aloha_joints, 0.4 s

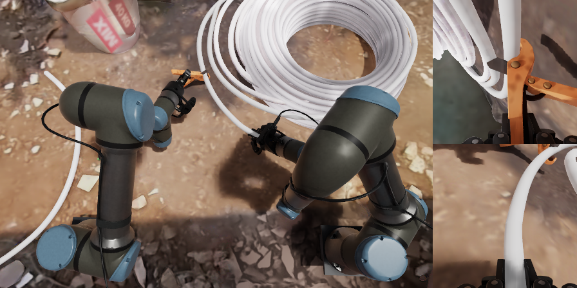R joints -37 -135 -143 52 86 -11, 428 -128 114, 49 52 -69, 83 -53 19, 22. L joints -100 -148 -111 53 85 121, 678 154 137, 85 -26 -46, -24 58 -78, 20. Camera 83 -1 1155, 27 2 -96, 3 -100 -1
[-1.753, -2.581, -1.934, 0.922, 1.488, 2.120, 0.23, -0.651, -2.362, -2.488, 0.915, 1.506, -0.194, 0.25]

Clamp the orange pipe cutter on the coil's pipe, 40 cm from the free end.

[-1.755, -2.586, -1.931, 0.924, 1.489, 2.120, 0.00, -0.652, -2.381, -2.484, 0.927, 1.507, -0.195, 0.00]
